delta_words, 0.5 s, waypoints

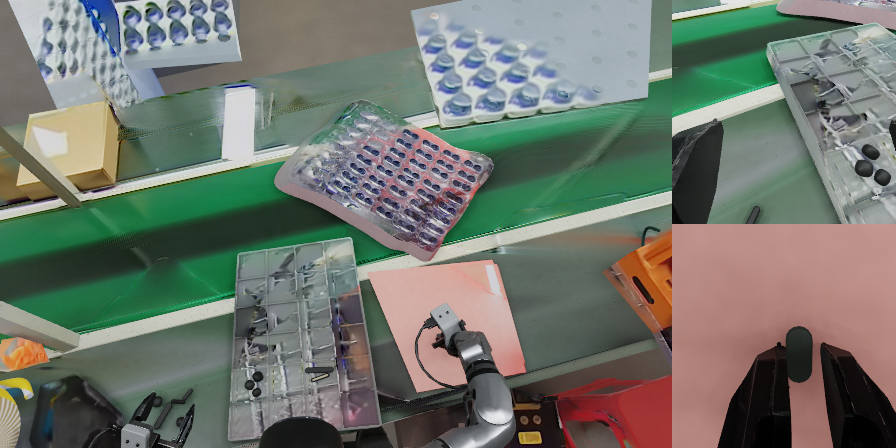R 247 1124 240, -17 94 30, 88 1 48, 16. L -337 939 75, 25 27 93, 97 -4 -25, 80. Camera 1138, -1 90 45, 100 1 0

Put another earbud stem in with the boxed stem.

R left 3 up 32 near 2 ccw 1 close 16 L right 0 tipaway 0
